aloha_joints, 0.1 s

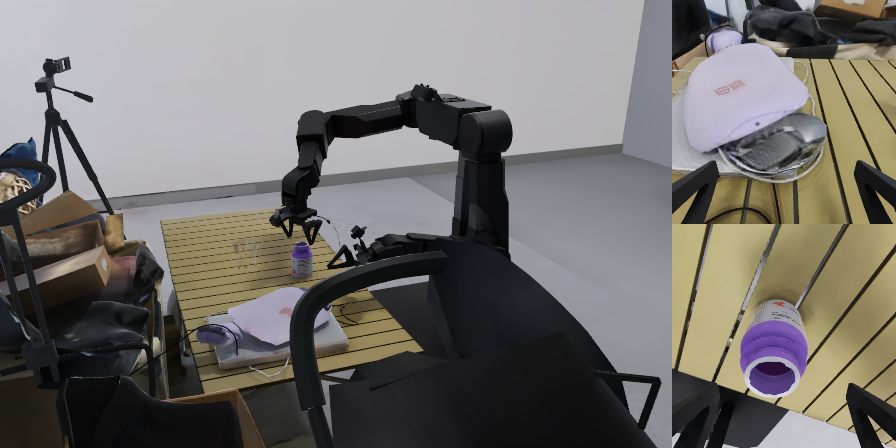R joints -80 10 103 -75 -96 -37 75, 482 -17 122, -8 -5 -100, 47 -88 1, 91. L joints -3 -4 1 106 6 1 -32, 449 229 104, 95 0 -32, 1 -100 3, 99. Camera 979 1691 814, -32 -88 -34, -94 34 0
[-0.055, -0.077, 0.018, 1.852, 0.106, 0.020, -0.550, 0.99, -1.394, 0.180, 1.791, -1.314, -1.678, -0.650, 1.303, 0.91]

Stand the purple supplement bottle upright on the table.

[-0.057, -0.073, 0.015, 1.847, 0.100, 0.022, -0.545, 0.99, -1.445, 0.247, 1.782, -1.504, -1.698, -0.734, 1.229, 0.92]
